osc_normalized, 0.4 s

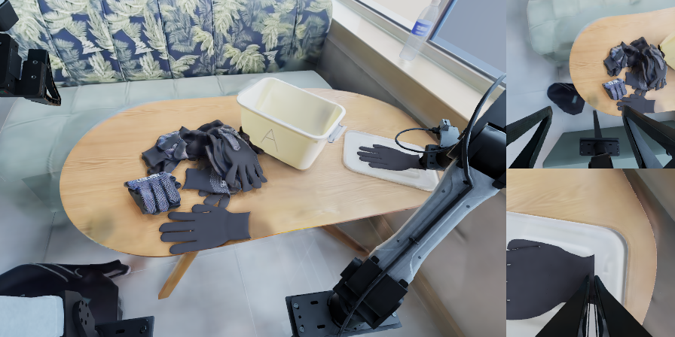R 363 -644 23, 61 -13 -78, -24 -97 -2, 9. L 270 277 319, 49 2 -87, 1 -100 -2, 98. Camera -92 5 544, 66 -16 -74, -15 -99 8

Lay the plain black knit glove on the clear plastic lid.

[0.004, 0.001, 0.002, 0.000, 0.000, 0.000, 0.91, 0.000, 0.000, 0.000, 0.000, 0.000, 0.000, -1.00]
